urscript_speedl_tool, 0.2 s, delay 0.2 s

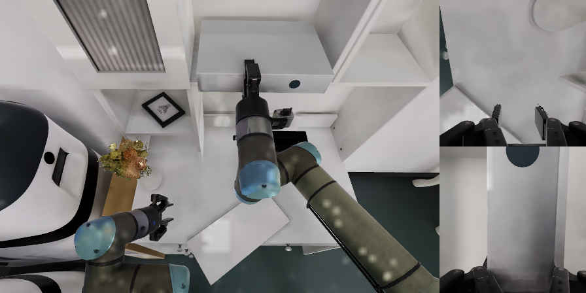R 74 378 447, 0 1 100, 0 100 -1, 60. L -171 738 179, 28 87 40, 0 -42 91, 45. Camera 951, 0 86 51, 100 0 0

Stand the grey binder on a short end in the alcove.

speedl(in_tool([0.000, -0.003, 0.001, 0.00, 0.00, 0.00]), a=5) # right
rq_move(195) # right
speedl(in_tool([0.000, 0.000, 0.000, 0.00, 0.00, 0.00]), a=5) # left
rq_move(125) # left
